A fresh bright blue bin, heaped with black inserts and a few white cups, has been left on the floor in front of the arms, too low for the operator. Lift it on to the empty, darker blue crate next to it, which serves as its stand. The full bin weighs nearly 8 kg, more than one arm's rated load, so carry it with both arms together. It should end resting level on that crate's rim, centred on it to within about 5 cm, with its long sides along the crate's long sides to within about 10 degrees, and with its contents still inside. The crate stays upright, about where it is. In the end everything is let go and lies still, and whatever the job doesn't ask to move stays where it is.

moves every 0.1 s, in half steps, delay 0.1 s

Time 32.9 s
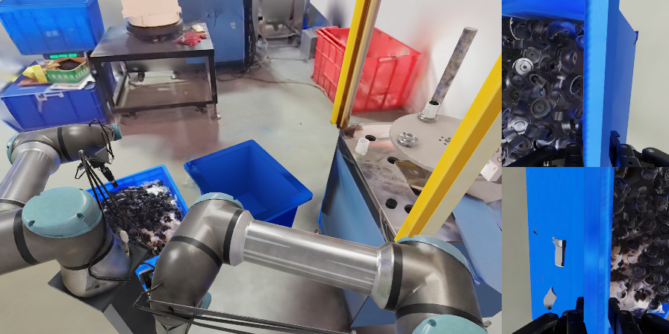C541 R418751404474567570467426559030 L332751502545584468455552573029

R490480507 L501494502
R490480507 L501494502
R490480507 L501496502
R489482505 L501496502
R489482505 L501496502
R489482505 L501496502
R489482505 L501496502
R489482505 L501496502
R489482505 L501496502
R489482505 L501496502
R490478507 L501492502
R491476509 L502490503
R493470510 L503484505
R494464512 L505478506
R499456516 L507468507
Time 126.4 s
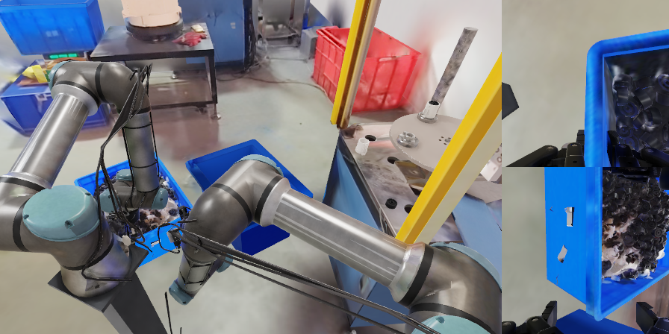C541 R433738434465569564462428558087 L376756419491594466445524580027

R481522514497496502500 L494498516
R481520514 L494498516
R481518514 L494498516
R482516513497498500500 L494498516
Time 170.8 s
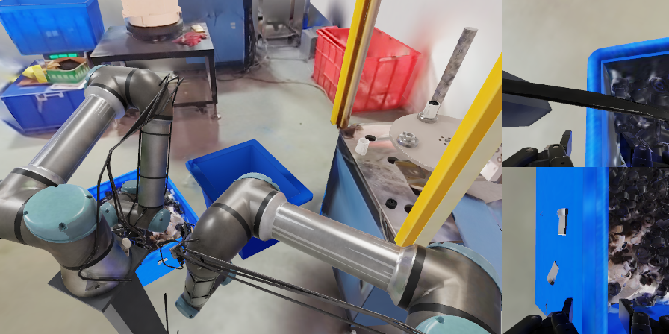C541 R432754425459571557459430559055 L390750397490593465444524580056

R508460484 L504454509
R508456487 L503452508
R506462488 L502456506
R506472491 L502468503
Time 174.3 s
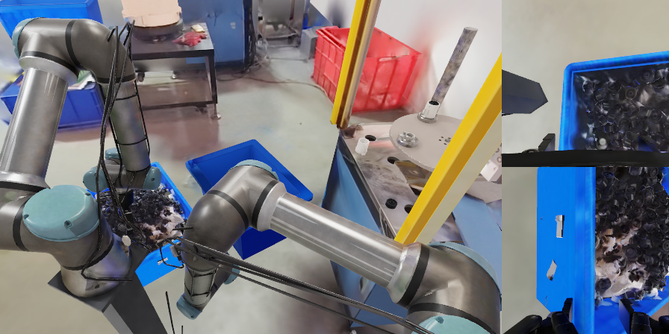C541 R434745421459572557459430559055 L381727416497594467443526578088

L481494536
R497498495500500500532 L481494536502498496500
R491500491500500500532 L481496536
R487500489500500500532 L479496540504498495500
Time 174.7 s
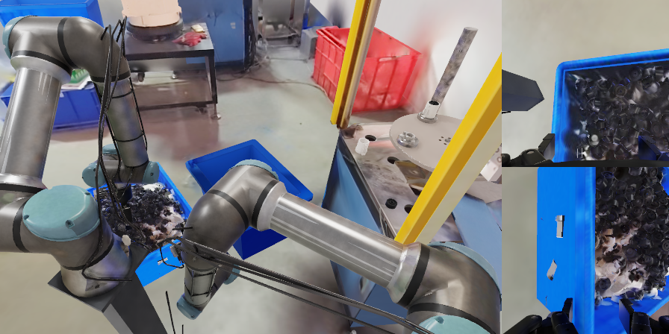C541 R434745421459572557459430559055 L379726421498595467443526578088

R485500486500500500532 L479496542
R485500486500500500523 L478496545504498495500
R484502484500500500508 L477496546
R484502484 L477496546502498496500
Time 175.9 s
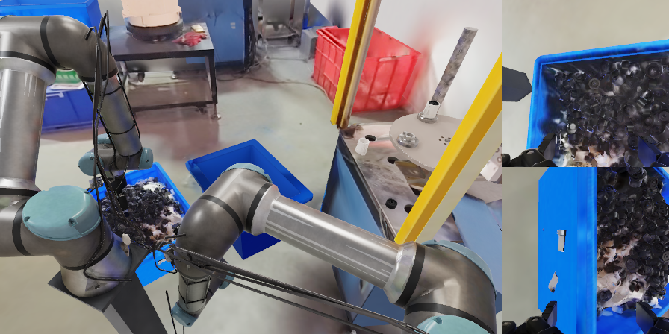C541 R429744416459571557459430559087 L372725435504595470443527578088

R482502486 L475500545
R482502486 L477502544
R486502488 L482502533
R486502488 L482502533502498496500
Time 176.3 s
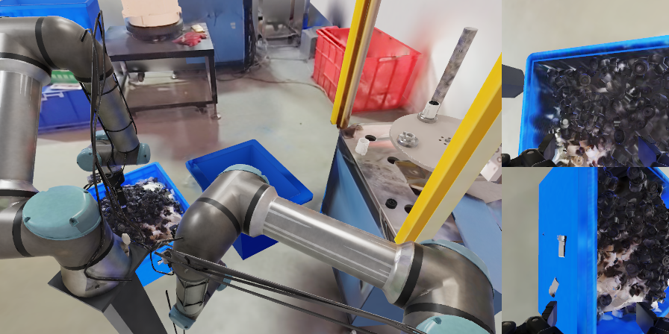C541 R427744414459571557459430559087 L369724441506595471443527578088

R486502488 L480502534
R486502488 L480504537501498494500
R483502487 L478504541
R482502486 L477504544501498494500
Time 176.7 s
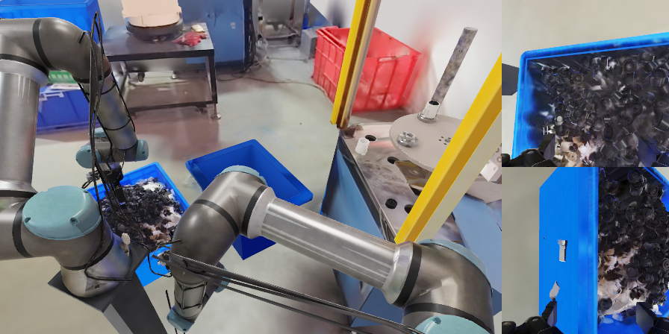C541 R426745413459571557459430559087 L367724445508596472443528577088

R482502486 L477504544502498496500
R482502486 L477504544504498495500
R482502486 L476504542504498495500
R487502489 L482504533
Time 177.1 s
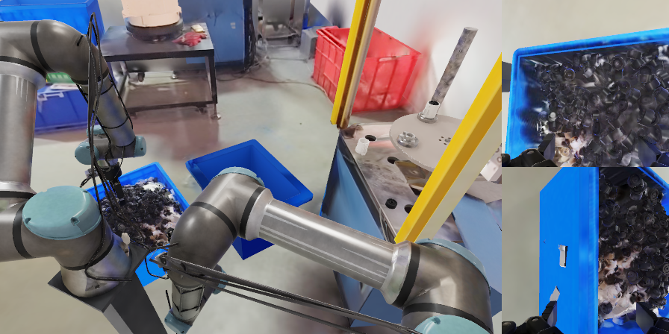C541 R424744411459571557459430559087 L364724450510596473443528577088

R487502489 L482506533
R486504488 L480506534502498496500
R485504486 L480508537
R484504484 L478508541501498494500
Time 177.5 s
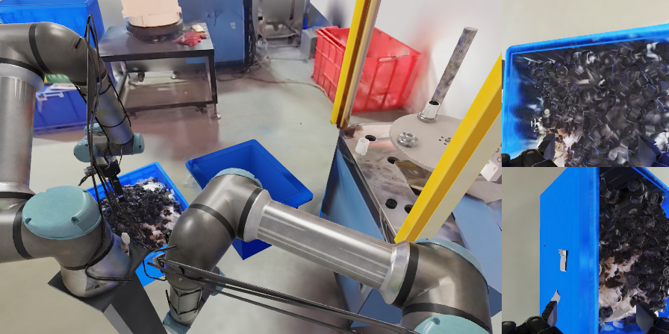C541 R422744410459571557459430559087 L362724454512596474443528577088

R484504484 L476508542
R484504484 L476508542501498494500
R484504484 L476508542
R484504484502502499500 L477508544501498494500
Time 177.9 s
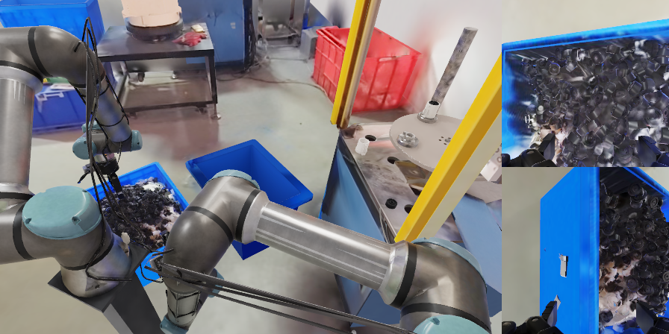C541 R420744408459571557459430559087 L360725459514596474443529577088

R487504489 L482506533
R487504489 L482508533
R489506488 L480508534502498496500
R488506487 L480510537
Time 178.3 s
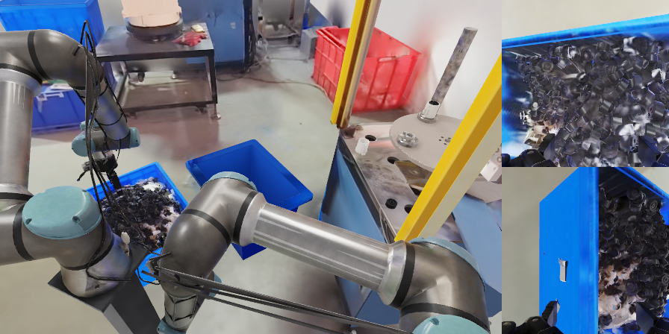C541 R418744406459571558460429558087 L357725464516595475443530577088

R487508485 L478510541502498496500
R486508483 L478510541501498494500
R486508483 L476510542503498493500
R486508483 L476512542503498493500
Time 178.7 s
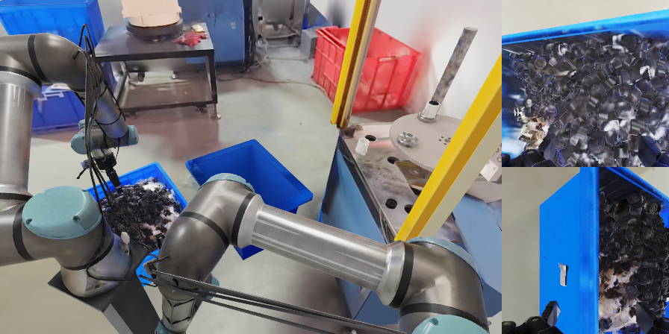C541 R416744405459571558460429558087 L355726469518595476443530576088

R486506483 L476512542503498493500
R491506487 L482510533
R494506492 L482510533
R497506495 L482512533
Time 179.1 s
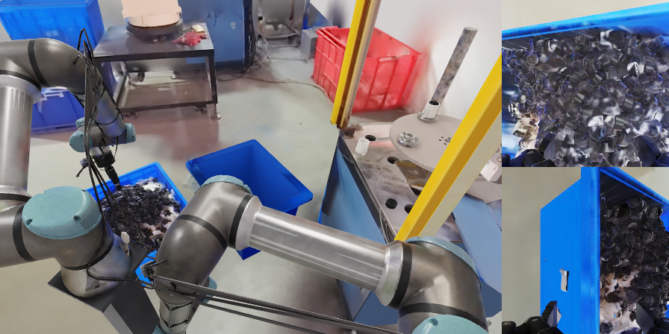C541 R414744403459571558460429558087 L352727474520595477443531576088

R499506498 L480512537500498497500
R502506499 L478514538502498496500
R502506499 L478514541
R502506499 L476514542502498496500
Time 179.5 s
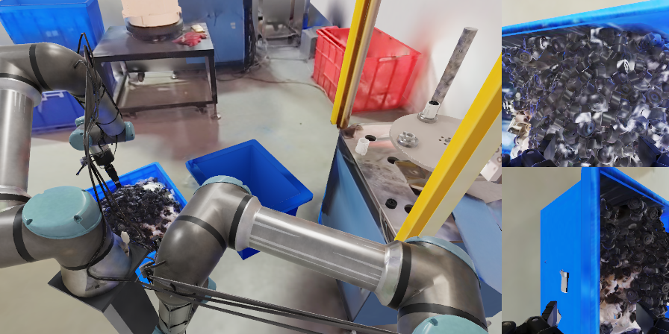C541 R414744403459571558460429558087 L350728478522595477443531576088

R502506499 L476514542502498496500
R502504499 L476514542501498494500
R502504499 L481512531
L481512531
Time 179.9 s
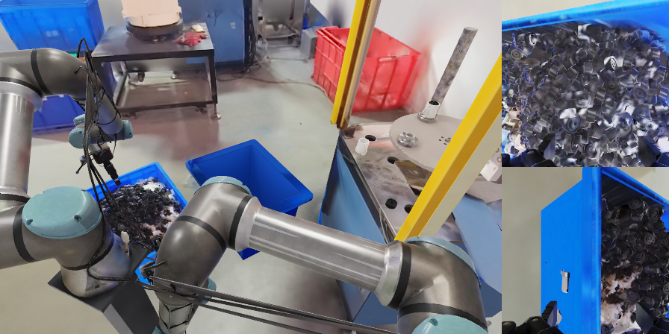C541 R414745402460571558460429558087 L347729483523595478443531576088

L482514533502498496500
L481516536
L478516538502498496500
L478516541502498496500
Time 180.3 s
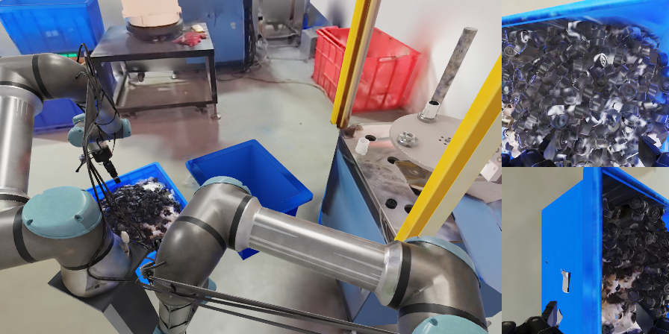C541 R414745402460571558460430558087 L345730487525595479443532576088

L478516541501498494500
L478518541501498494500
L478518541503498493500
L482516530
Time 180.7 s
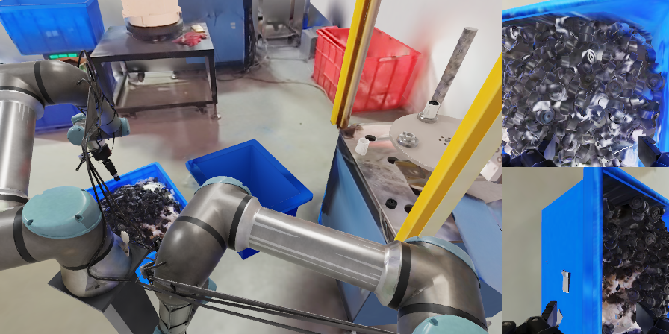C541 R414745402460571558460430558087 L343731493527594480443532575088

L482516530
L481516531
L480518534502498496500
L478518538
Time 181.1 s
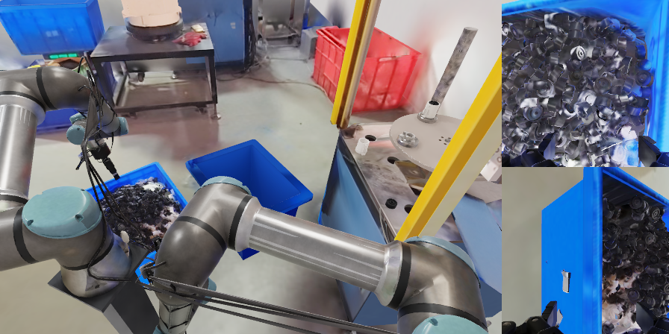C541 R414745402460571558460430558087 L341733497529594481443533575088

L476520539501498494500
L476520539
L476520539501498494500
L478520538
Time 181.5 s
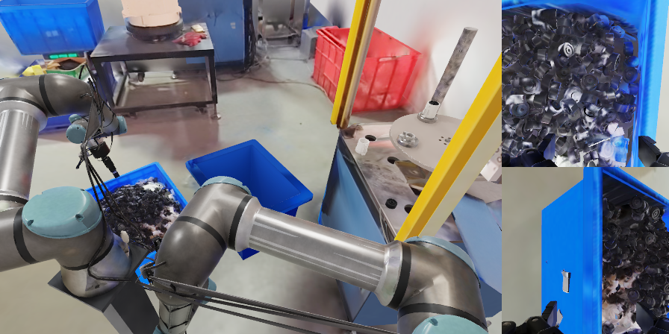C541 R414745402460571558460430558087 L338735502531593482443533575088

L482516530
L484516529502498496500
L484516526
L484518526
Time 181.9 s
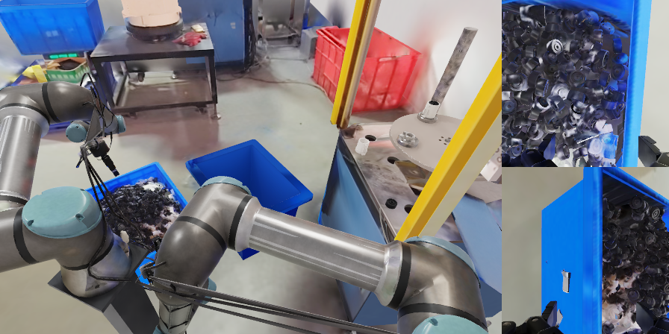C541 R414745402460571558460430558087 L336736506532593483443534575088

L485518523
L486518522500498497500
L488516521
L488516518
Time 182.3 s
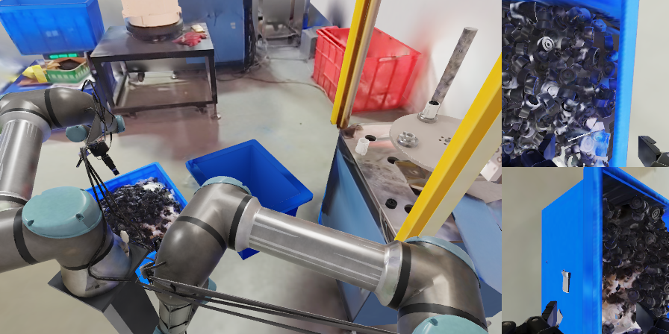C541 R414745402460571558460430558087 L334737509533593483443534575088

L490514517500498497500
L489514515
L491514514
L491512511
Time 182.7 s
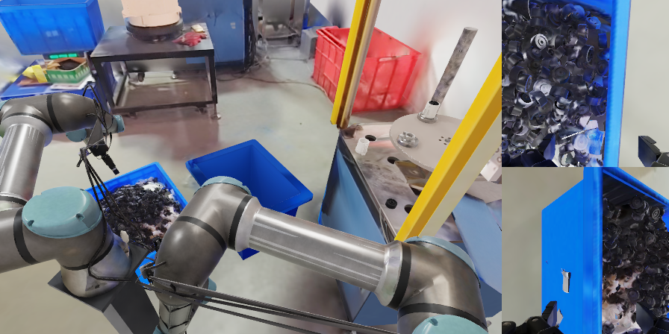C541 R414745402460571558460430558087 L333739512534592484443534575088

L493512510500500497500
L491510509
L493510507
L493510507
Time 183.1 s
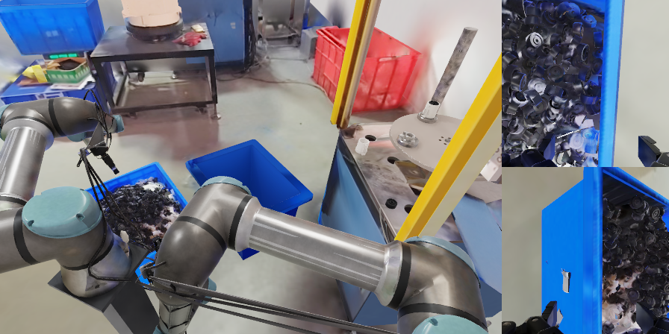C541 R414745402460571558460430558087 L332739513535592484443535575088

L495510506
L494510505
L495510503
L495510503
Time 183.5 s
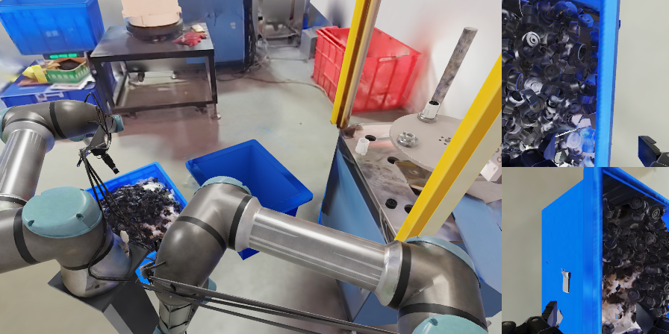C541 R414745402460571558460430558087 L332740514536592484443535575088

L495510503
L495508503502500499500
L495508503
L496508505
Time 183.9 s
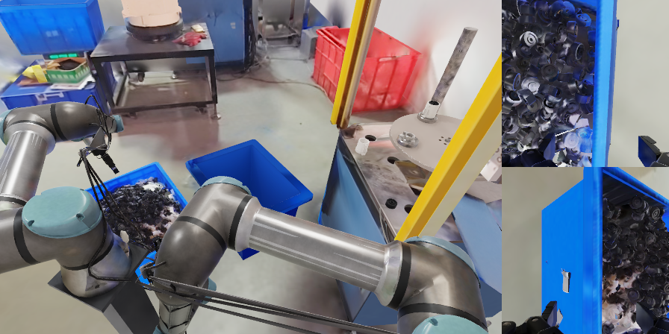C541 R414745402460571558460430558087 L331740515536592484443535575088

L496508505
L496510505
L495508503
L496508501
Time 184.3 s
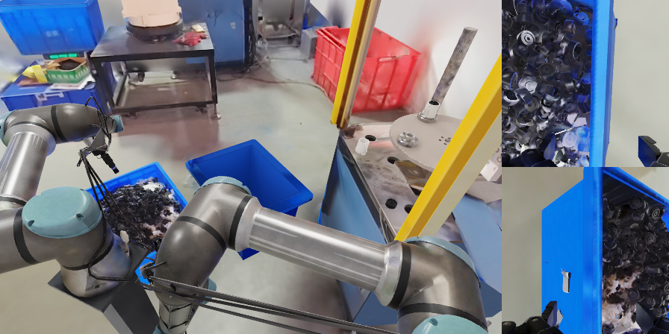C541 R414745402460571558460430558087 L331741516536592485443535575088

L497506500
L499506498
L498506497
L498506497
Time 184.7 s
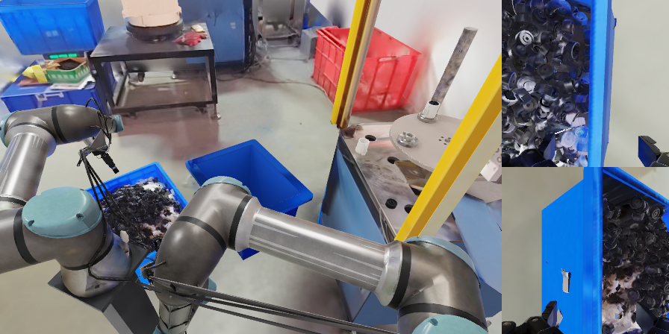C541 R414745402460571558460430558087 L331741516536592485443535575088

L499506498
L499504498
L499504498
L499504498
L499504498
L499504498
L499504498
L499504498
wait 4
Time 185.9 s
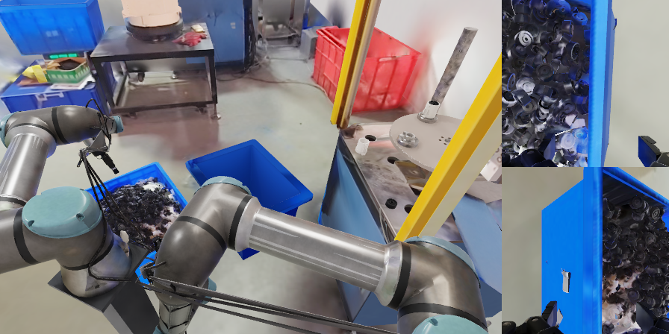C541 R414745402460571558460430558087 L331742516536592485443535575088

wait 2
L501506502499498498500
L504524502494498495500
L510540500489498491500
L510544497489498491500
L509536496490498493500
L506522495494500495500
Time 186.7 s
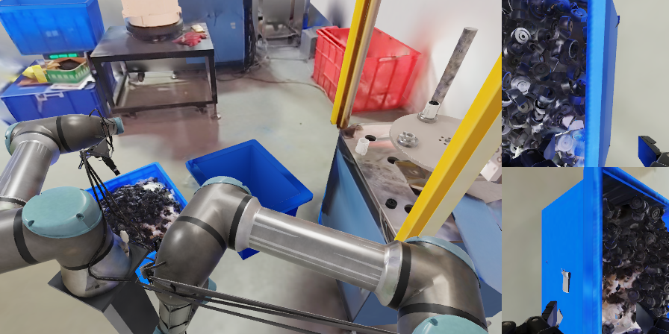C541 R414745402460571558460430558087 L331745516539590482444539573088

L505512497
L503506498
hold
hold
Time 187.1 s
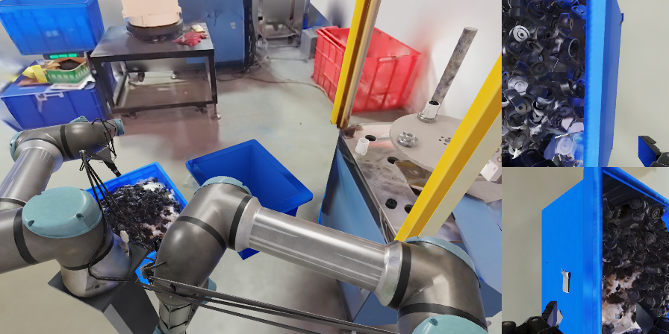C541 R414745402460571558460430558087 L332748516540589480445541572088

hold
hold
R496510508
R487528524500498500500
R484538529
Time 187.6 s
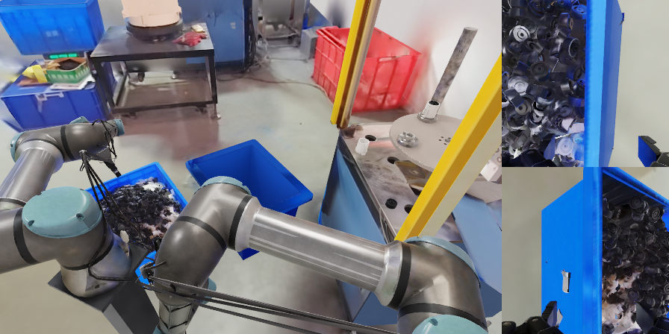C541 R414745403460571558460430558087 L332748516540589480445541572088

R489536525
R493528517
R498518511
R499510506
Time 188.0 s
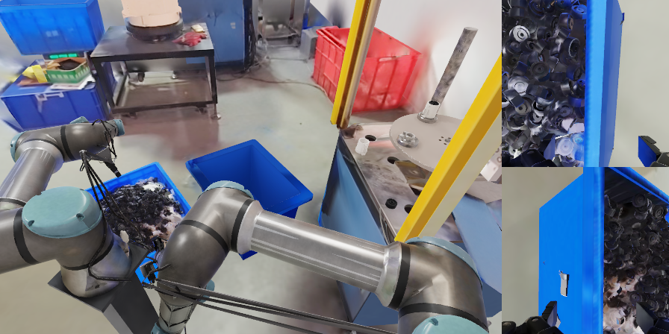C541 R412749405459571557459429558087 L332748515540589480445541572088

R501506504
R501504502
R503504500
R503504500
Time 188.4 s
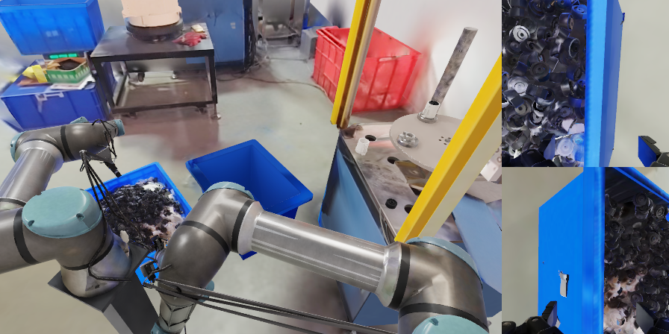C541 R412749406459571557459429558087 L332748515540589480445541572088

R503504500
R503504500
R503504500
R503504500
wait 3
R498504504500500500485 L502506499500500500485
R495508506501500502485 L505510497500500500485
R495508506501500502485 L506510498500500500485
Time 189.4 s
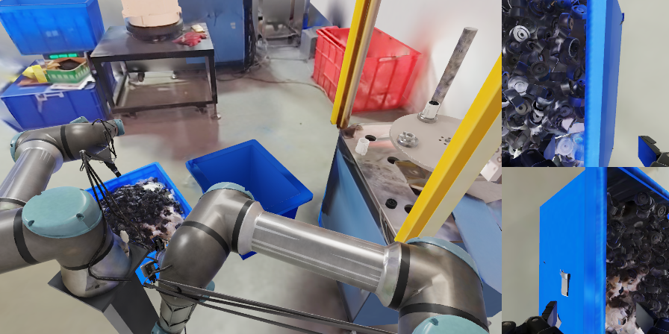C541 R412750406459571557459430558087 L332748516540589480445541572088

R493510507 L508514497
R491510509500500500476 L506516495500500500483
R493510510500500500484 L508518494500500500484
R494510509500500500484 L508518494500500500484
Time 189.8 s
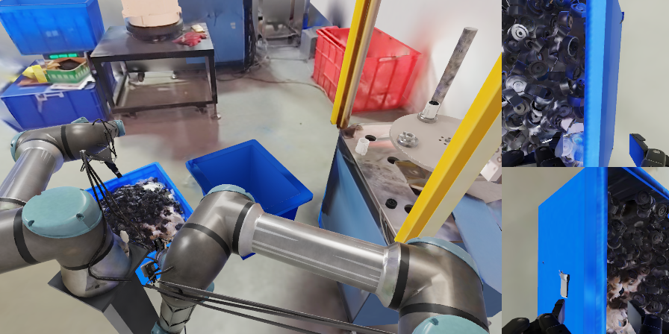C541 R411751407459571558459429558072 L333749516540589480445541573073

R494508509500500500475 L508520494500500500475
R493508507500500500483 L508518494500500500489
R493508507500500500491 L506518495500500500491
R493508507500500500491 L508518494499500498491
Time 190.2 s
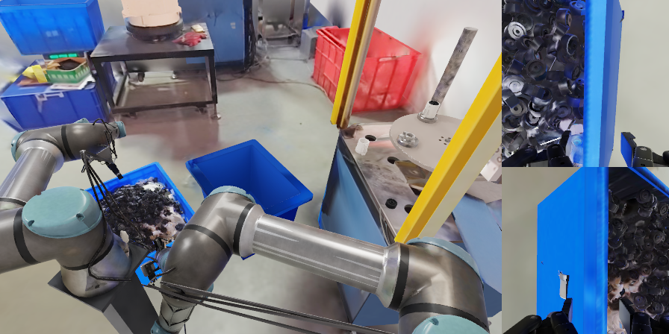C541 R411752408459571558459429558053 L333750515540590481445540573053

R495508506500500500495 L508516494
R495506506 L507518493
R496506505 L506514495
R496504505 L505514494
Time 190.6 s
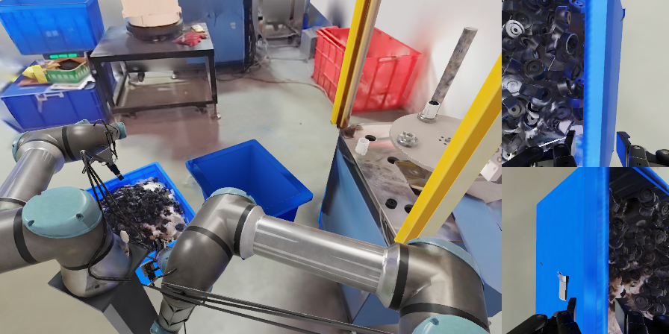C541 R410754409459571558459429558046 L334751515540589481445541573048

R495504503500498500494 L505514494500500500494
R495504503500498500494 L505514494500500500494
R495504503500500500494 L505514494500500500494
R496504505 L505512497
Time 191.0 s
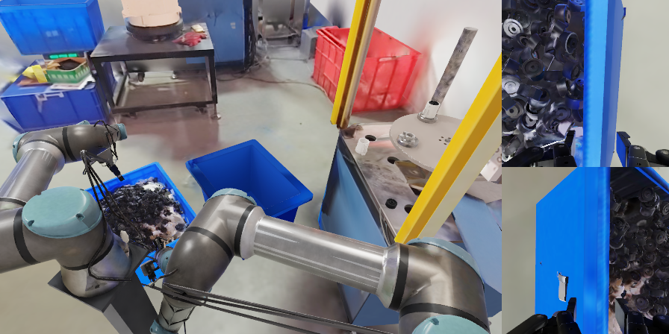C541 R410754410459571557459429558045 L334753515540589481445541573045

R496504505 L505510497
R496504505 L504508499
R496504505500500500495 L505510497500500500492
R496504505500500500495 L505510497498500501492
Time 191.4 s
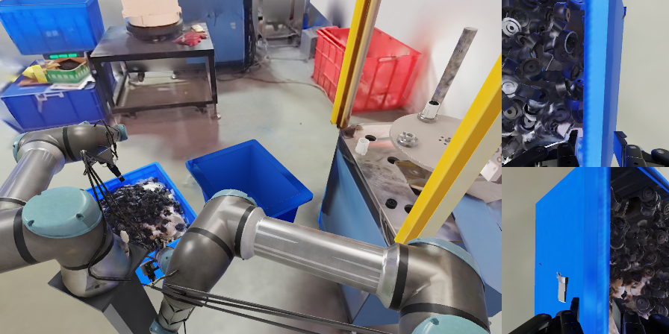C541 R409755410459571557459429558040 L335753515540589481445541573042

R498504504500500500491 L505510497497500500488
R497502502500500500492 L504508495497500500489
R498502501500500500491 L504508495499500498493
R498500501500500500494 L502508496500500500493
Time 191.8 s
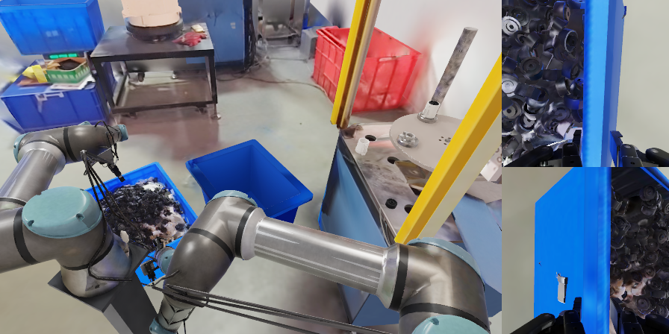C541 R409755411459571557459429558035 L335754515540589480445541573032

R500500500500500500492 L502508496500500500493
R500500500500500500494 L502508496500500500493
R500500500500500500469 L500506497500500500473
R500498500500500500470 L500504497500500500473
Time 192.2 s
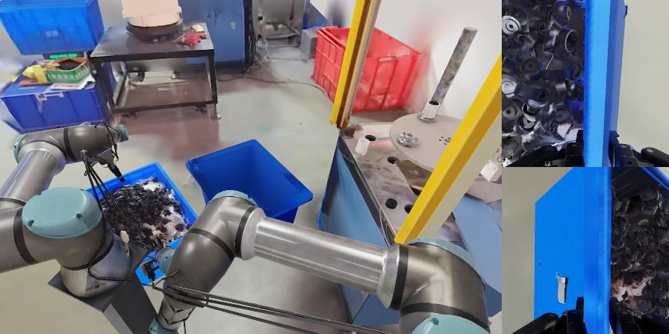C541 R409756411459571557459429558030 L335754514540589480445541573028

R500498500500500500470 L500504497500500500473
R500498500500500500470 L500504497
R500498500 L500504497
R500498500 L500504497
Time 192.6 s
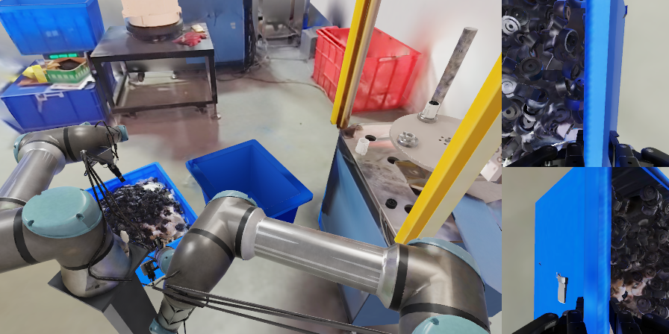C541 R409756411459571557459430558030 L335754514540589480445541573028

R500498500 L500504497
R500498500 L502504499
R500498500 L500504497
R498498501 L500504497
R498498501 L500504497
R498498501 L500504497
R500500500 L500504497
R500500500 L500504497
L500504497
L500504497
L500504497
R500498500 L500504497
R500500500 L502504499
L502504499
R500500500 L500504497
R500498500 L500504497
R498498501 L502504499
L502502499
R497496502
R497496502
R497494502 L502500499
R495494503
R495492503
R495492503501500502490 L500500500
R494490505 L500498500
R494490505
R494488505
R494488505 L501498502
R492486506 L501496502
R492486506 L501496502
R492486506 L501496502
R492486506 L501496502
R492486506 L501496502
R492486506 L501496502
R492486506 L501496502
R492486506 L501496502
R492486506 L501496502
R492486506 L501496502
R492486506 L501496502
R492486506 L501496502
R492486506 L501496502
R492486506 L501496502
R492486506 L501496502
R492484506 L501496502
R490484507 L501496502
R490482507503500505490 L501496502
R489482508 L501494502
R489480508 L501494502
R489480508503502505490 L501494502
R487478509503502505490 L501494502
R487478509502502506490 L501494502
R487476509502502506490 L501494502
R485476510503502505490 L501494502
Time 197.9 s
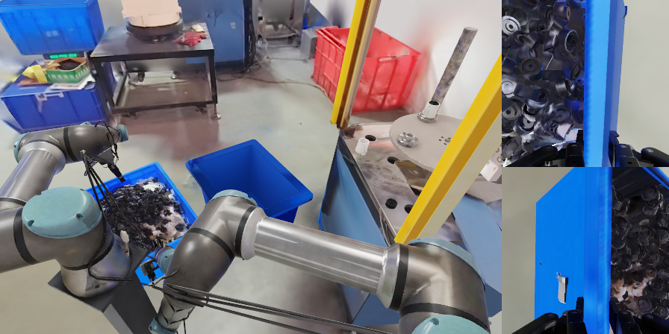C541 R409756411459571557459430558030 L335754514540589480445541573028

R485474510503500505490 L502492503
R484474512503500505490 L502492503
R484472512503500505490 L502492503
R484472512503500505490 L502492503
R484472512503500505490 L502492503
R484472512503502505490 L504492502
R484472512505502506490 L504492502
R484472512503502508490 L504492502
R484472512505502506490 L502492503
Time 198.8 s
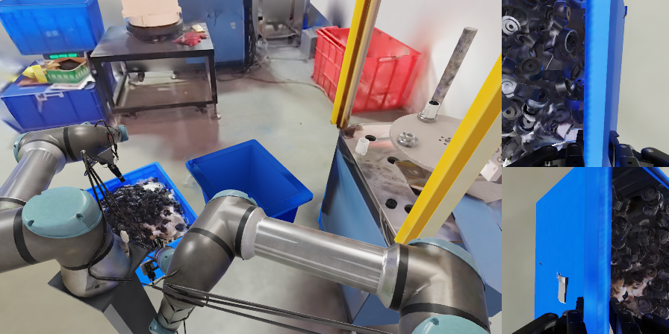C541 R409756411459571557458430558030 L335754514540590480445541573028

R484472512505502506490 L502492503
R484472512503500505490 L502492503
R484472512503500505490 L504492502
R483472510503500505490 L504494502
R483472510503500505490 L504494502
R483472510502500506490 L504494502
R483472510503500508490 L503494500
R483472510503502508490 L503494500
R483472510505502506490 L503494500
R483472510505502506490 L503494500
R483472510503500505490 L503494500
R483472510503500505490 L502494499
R484472509503500505490 L502494499
R484472509503500505490 L500494497
R486474508503500505490 L501494494
R485474506502500506490 L500494493
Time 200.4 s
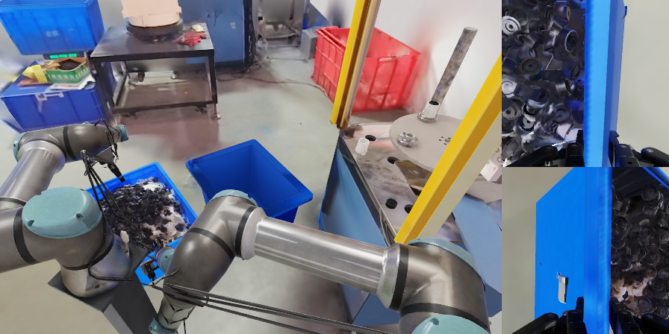C541 R409756411459571557458430558030 L335754514540590480444541573028

R486474505502500506490 L499494491499498498490
R486474505503498508490 L499496488
R488474504505498506490 L498496487
R488474504505498506490 L498496487499496498490
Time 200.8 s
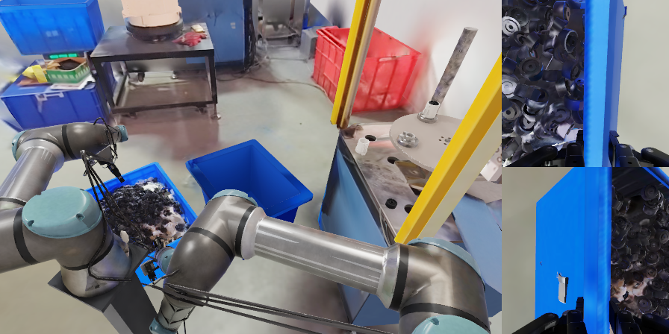C541 R409756410459571557458430558030 L335754513540590480444541572028

R490474503503498505490 L498496484
R490474503503498505490 L498496484
R490474500503498505490 L497494482499496498490
R490474500503496505490 L498494480
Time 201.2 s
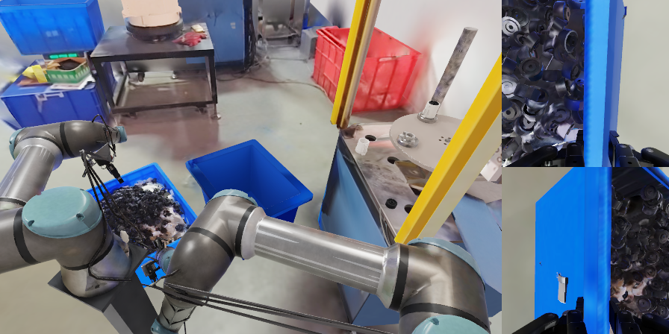C541 R410756410458571556458430557030 L334754512540590481443541572028

R490474500503496505490 L498494480499496498490
R489474498503496505490 L498494480499496498490
R488474501502498506490 L498496484
R488474501502498506490 L498496484500496497490
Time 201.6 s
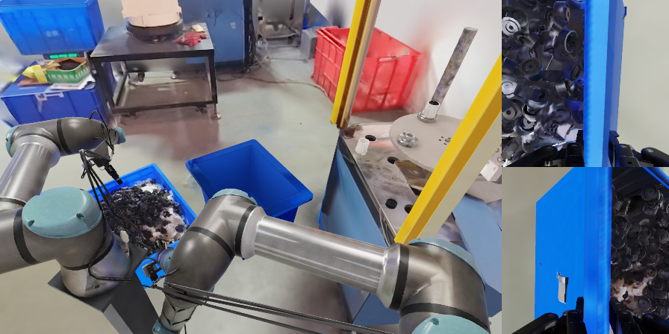C541 R411756409458571556457430557030 L333754510540590481443541571028

R488474501502498506490 L500496486
R487474502502498506490 L500496486
R488474504503498505490 L500496486499496498490
R488474504503498505490 L501494487
